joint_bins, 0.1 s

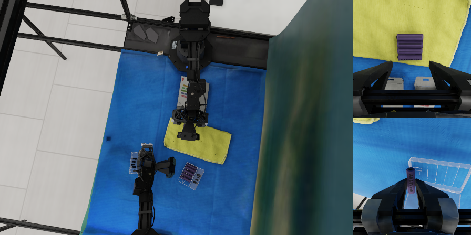R joints 13 15 27 20 28 84, -131 -51 35, -23 30 -93, 2 -95 -31, 13. L joints 9 3 34 -3 42 8, 44 119 55, 0 -19 -98, -100 -4 1, 65. Camera 25 -94 1302, -3 18 -98, 99 16 0

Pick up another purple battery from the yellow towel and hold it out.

128 128 128 128 128 129 20 128 128 128 128 128 128 255
